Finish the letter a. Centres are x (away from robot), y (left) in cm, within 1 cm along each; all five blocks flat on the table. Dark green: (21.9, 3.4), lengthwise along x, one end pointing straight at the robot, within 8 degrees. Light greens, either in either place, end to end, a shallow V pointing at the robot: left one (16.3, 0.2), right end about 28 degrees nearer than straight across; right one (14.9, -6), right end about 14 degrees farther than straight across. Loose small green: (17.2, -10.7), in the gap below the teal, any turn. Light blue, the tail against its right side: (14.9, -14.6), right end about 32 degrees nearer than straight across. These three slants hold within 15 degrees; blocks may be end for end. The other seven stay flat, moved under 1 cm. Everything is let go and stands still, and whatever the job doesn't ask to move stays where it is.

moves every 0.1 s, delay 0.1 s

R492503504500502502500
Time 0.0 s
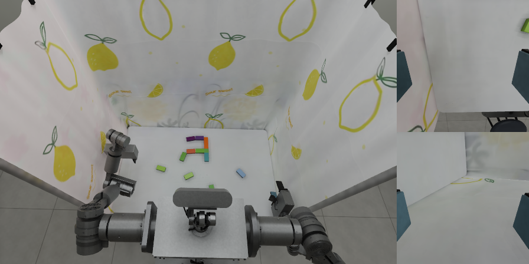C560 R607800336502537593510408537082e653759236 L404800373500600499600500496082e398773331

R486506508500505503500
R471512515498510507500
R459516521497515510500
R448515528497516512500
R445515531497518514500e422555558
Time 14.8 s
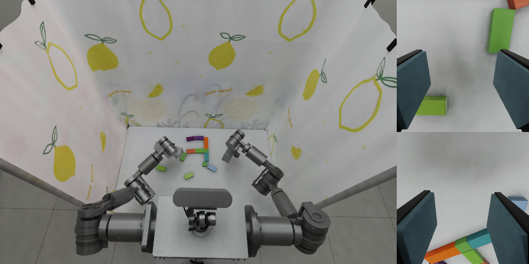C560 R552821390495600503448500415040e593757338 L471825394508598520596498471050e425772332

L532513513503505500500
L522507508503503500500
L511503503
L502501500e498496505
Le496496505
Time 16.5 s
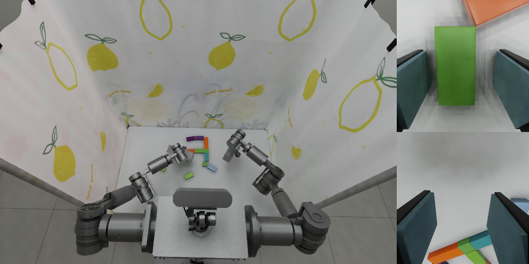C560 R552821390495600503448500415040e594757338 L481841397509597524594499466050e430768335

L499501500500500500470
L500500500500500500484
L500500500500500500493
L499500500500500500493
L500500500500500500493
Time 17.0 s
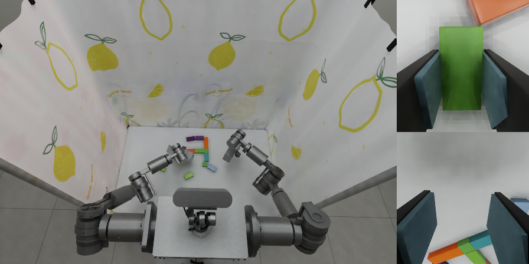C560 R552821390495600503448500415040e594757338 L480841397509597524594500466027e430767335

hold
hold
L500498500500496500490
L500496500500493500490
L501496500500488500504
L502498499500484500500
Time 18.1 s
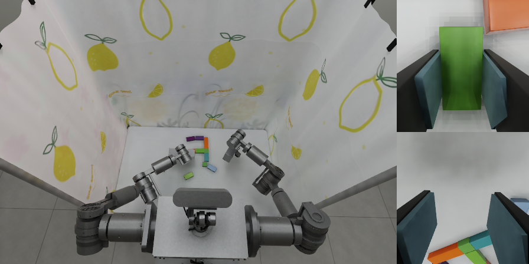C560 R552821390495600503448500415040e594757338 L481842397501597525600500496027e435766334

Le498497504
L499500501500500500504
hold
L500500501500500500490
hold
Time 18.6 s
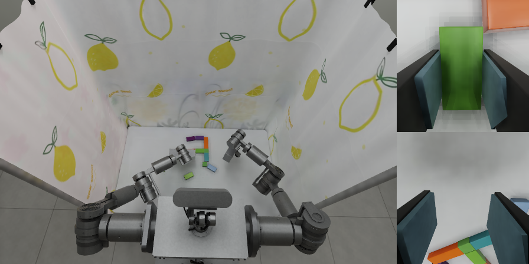C560 R552821390495600503448500415040e594757338 L481842397502597525600499497027e435766335

L500500500500500500504
hold
L500500500500500500514
L500499500500500500512
L500490500500500500505
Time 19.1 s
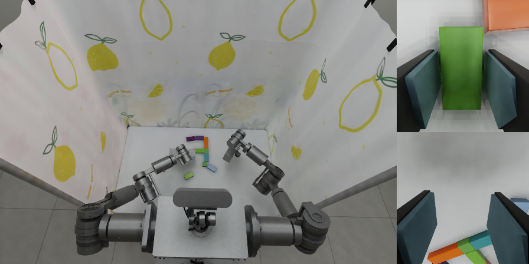C560 R552821390495600503448500415040e594757338 L481842397502597525600499497039e434766335

L500481500
L495477497498494498511
L489477494497488497511
L479482489494478495500
L472486483491470493500
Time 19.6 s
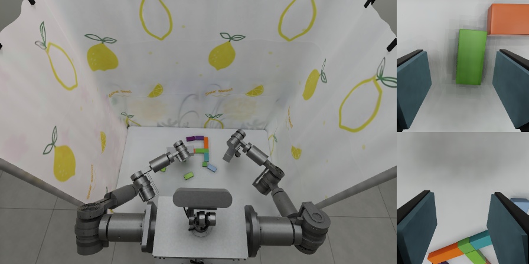C560 R552821390495600503448500415040e594757338 L476831394501598519599495516050e430767335

L467490480489466492500e473509499
L466492479489464491500e470510498
L463495481489463492500
L464499479488463491500
L466502480489465492500
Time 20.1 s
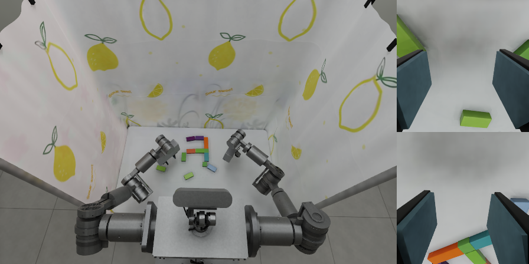C560 R552821390495600503448500415040e594757338 L457827383511599501564493577050e418773332

L468503481490467493500
L477506486493476494500e481512487
L485508491496485496500e483508491
L491505495498493499500
L498501498
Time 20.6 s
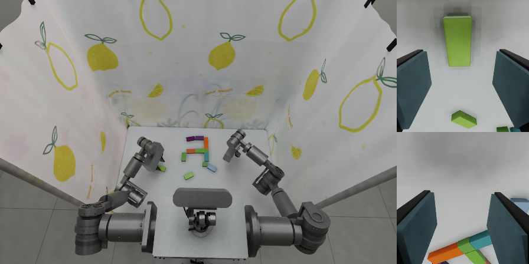C560 R552821390495600503448500415040e594757338 L446830377520598495530499596050e411779325

hold
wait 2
L500510500
L502520499
L501524497499500500495
L500524498
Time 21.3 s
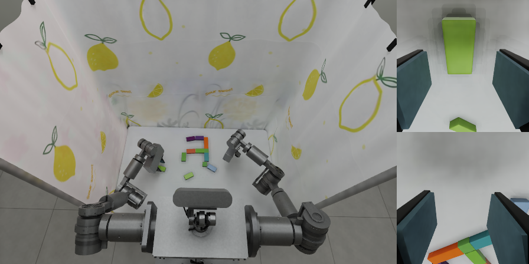C560 R552821390495600503448500415040e594757338 L447836377521598495529499596047e411781324

L500517499
L500510499
L500504500500501500474
L499501500500501500474e493499501
L500500500500500500488e493499501
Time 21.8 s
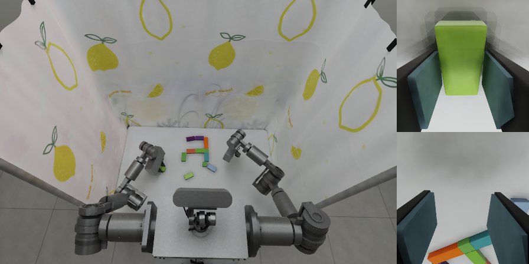C560 R552821390495600503448500415040e594757338 L447841377521598494530499595027e410781323

L499500500500500501494
L499500500500500500494
L500500500500500500494
L500500500500500500504
hold
L500490500
L500480500
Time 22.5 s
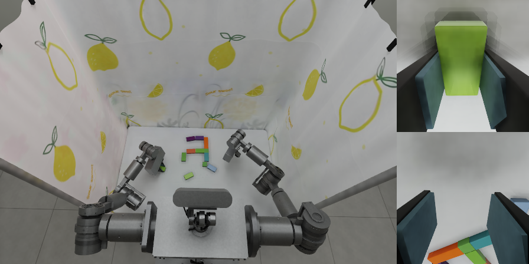C560 R552821390495600503448500415040e594757338 L447840376520598494530500595027e410781324

L509482502501501500500
L518487503501502500500
L534490504500504500500
L545492506500506500500
L554495507500508500500
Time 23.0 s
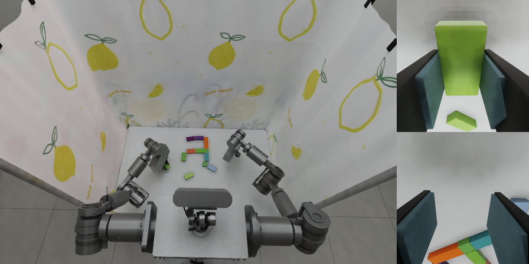C560 R552821390495600503448500415040e594757338 L460833378520598493535500594027e417776328

L557498507500508500500e529475521
L554499506500507500500e527472521
L548502506501507500500
L537505505500505500500
L525507503500503500500
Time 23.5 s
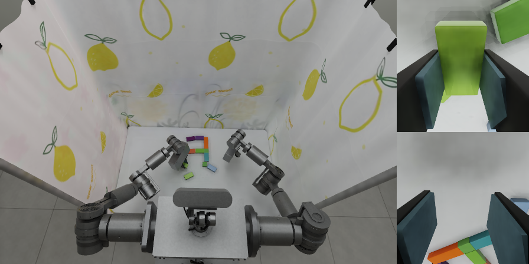C560 R552821390495600503448500415040e594757338 L487834380519598491546499589027e432765336

L512503501e505488508
L502500500e497495506
L498500502
hold
hold
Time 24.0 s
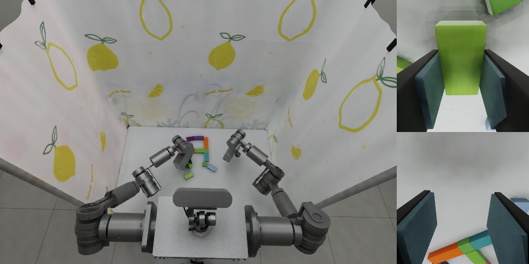C560 R552821390495600503448500415040e594757338 L489835380519598491547499588026e436760338

hold
L501506500
L503513500500498500500
L502512501
L501509503e501489508
L500506503e500488509
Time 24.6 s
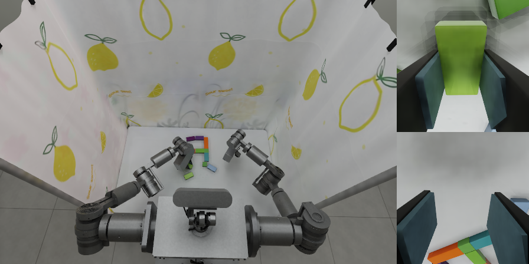C560 R552821390495600503448500415040e594757338 L491840381520598491546499589026e437759339

L497503504
L500502501
L501500500
hold
hold
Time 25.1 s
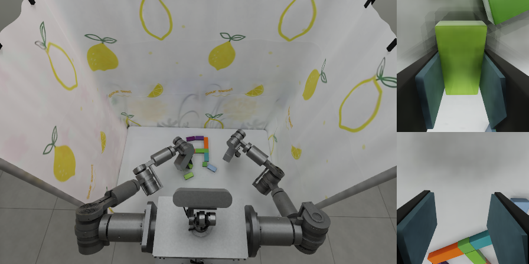C560 R552821390495600503448500415040e594757338 L490841382519598491546499589026e436757340

hold
L500500500500500500514
L500500500500500500513
L500490500500500500505
L500480500
L500480499502507500510
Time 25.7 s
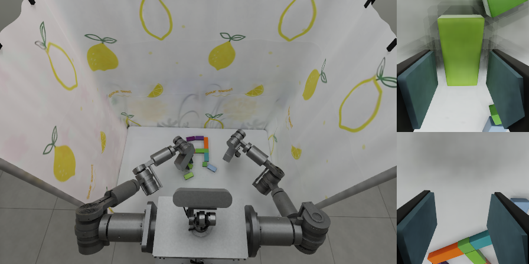C560 R552821390495600503448500415040e594757338 L491837381519598491546499589039e435758340

L500483497504514500511
L500486494508525500500
L500488491510534500500
L500491488512539501500
L500492488513542501500
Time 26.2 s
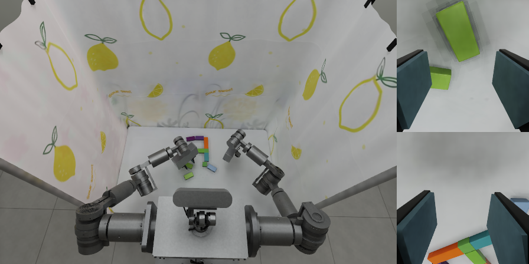C560 R552821390495600503448500415039e594757338 L491829378516599498584487553049e429761340

L499495487513543500500
L499496488513543500500e488519489
L499498487513542501500e491521485
L503499486512542500500
L500501487513543500500
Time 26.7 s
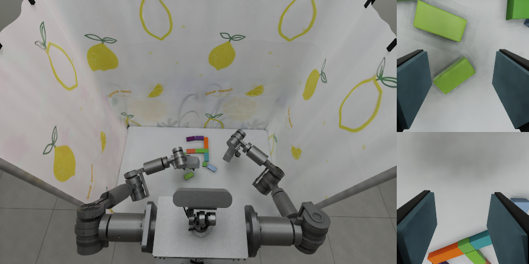C560 R552821390495600503448500415039e594757338 L491826371519598509594484469049e422768337

L499502488513542500500e484515489
L499504488512539501500e490519483
L501505487511537500500
L500506491507527500500
L499507494505517501500e498511488
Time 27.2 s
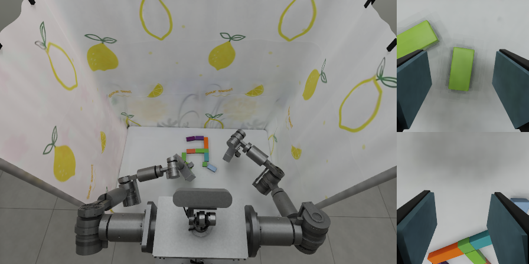C560 R552821390495600503448500415039e594757338 L491828365528595514551498414049e415774332

L500504497503508500500e502509490
L501501498
hold
hold
hold
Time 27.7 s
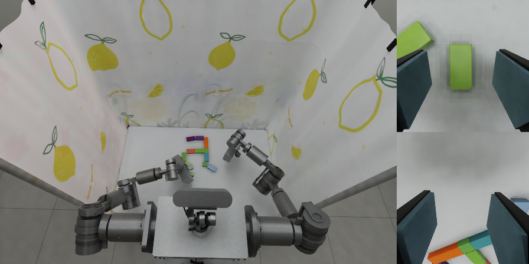C560 R552821390495600503448500415039e594757338 L491829365528595515545500411049e414777329

hold
L500511499
L499521499
L498525499e508516480
L499525499e512518476
L501518497
L500510499
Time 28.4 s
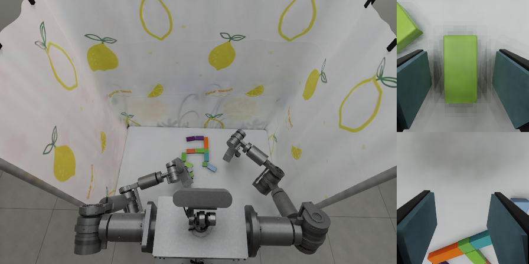C560 R552821390495600503448500415039e594757338 L490840364528595514545500411049e416782322

L500505500500499500470e511507487
L500502500500499501470e514509484
L502501498499500500484
L501500500500500500493
L500500500500500500494
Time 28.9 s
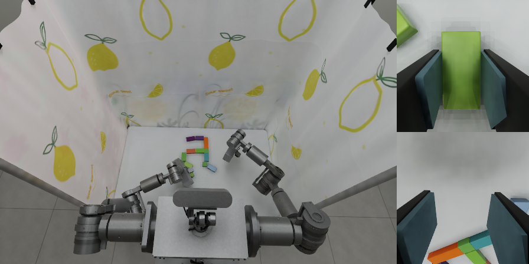C560 R552821390495600503448500415039e594757338 L491841365528595515545500411026e420784319

L500500500500500500494
L500500500500500500504
L500490500
L500480500
L514478514500507500500
L528480528500514500500e528474528
L533492535501515499500e533468529
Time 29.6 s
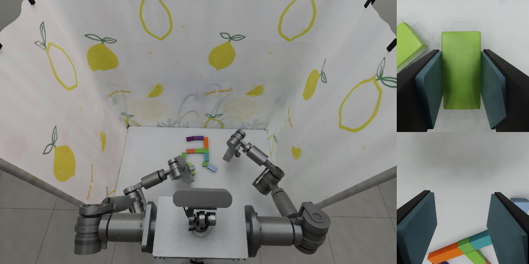C560 R552821390495600503448500415039e594757338 L496834370529595511536500407026e424779324

L534506533500515499500
L517505519500508501500
L505498505
hold
hold
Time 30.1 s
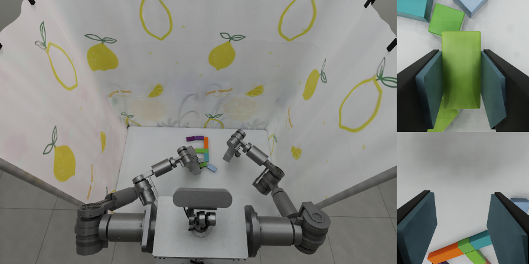C560 R552821390495600503448500415039e594757338 L505835378531595508523500403026e434769332

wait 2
L498503497
L497506494
L498509495
L499511498
L500510503
L500509506
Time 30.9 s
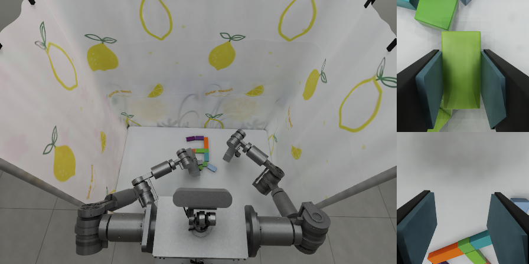C560 R552821390495600503448500415039e594757338 L503840377530595508523500403026e433771331

L500505505
L500503503
L501502502
hold
hold
